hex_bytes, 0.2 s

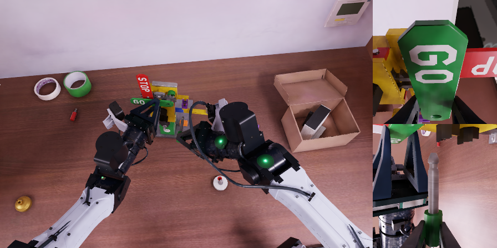R -23 638 296, -79 49 36, 51 86 -4, 13. L -93 636 391, 46 -2 89, 2 -100 -3, 28. Camera 919, -2 88 47, 100 2 0

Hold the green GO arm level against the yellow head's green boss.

800800800800800800FFF8117FB820800800800FFF
